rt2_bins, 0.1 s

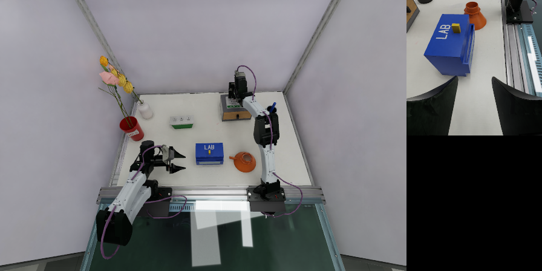R 633 -185 127, 86 0 -52, 0 100 1, 59. L 141 134 139, 12 -97 -20, -99 -12 -1, 59. Camera -170 0 962, 50 3 -87, 0 -100 -3

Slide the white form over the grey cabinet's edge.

0 126 128 126 128 128 129 78 128 128 128 128 128 128 80
